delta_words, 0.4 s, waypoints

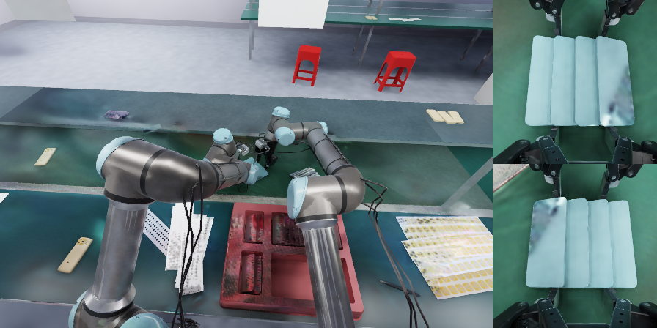R 87 883 872, -24 96 -10, -61 -7 79, 61. L -29 884 782, 20 97 15, 61 -1 -80, 62. Camera 895, 0 71 70, 100 -1 0

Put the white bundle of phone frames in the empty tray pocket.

R left 4 up 48 near 2 tipaway 0 L right 3 up 45 away 1 tipaway 0 close 1
